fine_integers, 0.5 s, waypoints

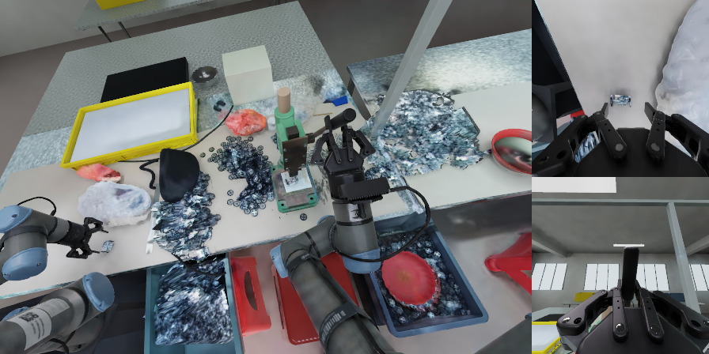R 609 -236 466, 81 33 49, 38 -92 -1, 26. L 258 552 51, 0 0 -100, 99 16 0, 72. Camera 265 -210 822, 44 21 -87, 24 -96 -12
60905,-23630,46567,-14151,-2711,-23997,2643,25814,55230,5070,20375,23891,29,7202

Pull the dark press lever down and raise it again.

72906,-18359,49839,-20761,-4171,-19326,0,25813,55215,5059,20367,23877,18,7190
